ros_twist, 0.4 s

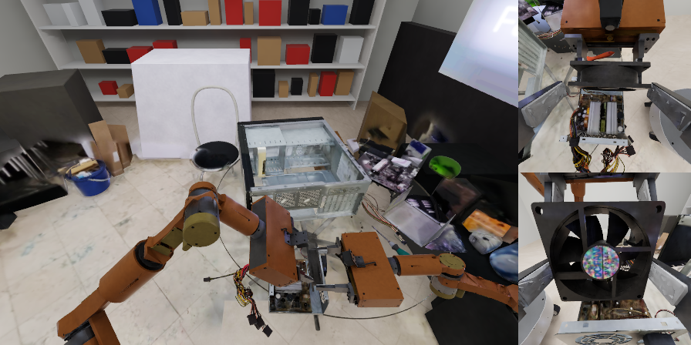R 661 -140 146, 4 99 -15, 100 -5 -1, 80. L 663 -101 188, 2 -68 -73, -100 1 -3, 84. Base. Camera 402 -1 659, 76 0 -64, 0 -100 0

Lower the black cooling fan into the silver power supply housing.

right_twist: {linear: {x: 0.000, y: 0.000, z: 0.001}, angular: {x: 0.00, y: -0.01, z: 0.00}}
right_gripper: {position: 0.074}
left_twist: {linear: {x: -0.005, y: -0.032, z: -0.021}, angular: {x: -0.01, y: 0.08, z: -0.07}}
left_gripper: {position: 0.084}
cmd_vel: {linear: {x: 0.000, y: 0.000}, angular: {z: 0.000}}
